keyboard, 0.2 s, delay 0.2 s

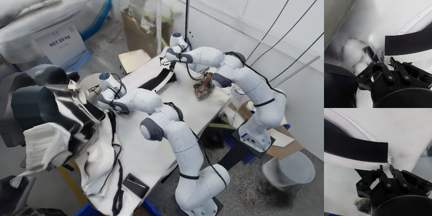R 89 1051 1117, -4 100 5, 36 -3 93, 31. L -346 1053 732, -5 100 8, 97 3 22, 31. Camera 1139, 0 83 56, 100 0 0

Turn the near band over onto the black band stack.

R> r13 s1 x1 L> d1 r12 s2 x1
